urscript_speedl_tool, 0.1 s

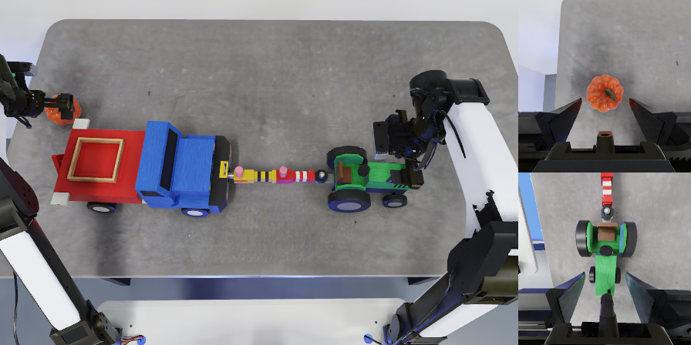R 277 694 327, -14 99 0, 4 0 100, 71. L -507 770 515, 3 88 48, 100 0 -5, 88. Camera 835, 1 91 41, 100 -1 0

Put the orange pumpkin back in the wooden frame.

speedl(in_tool([0.000, 0.000, 0.000, 0.00, 0.00, 0.00]), a=5) # right
rq_move(49) # right
speedl(in_tool([0.005, -0.005, 0.110, 0.02, 0.04, 0.01]), a=5) # left
rq_move(1) # left
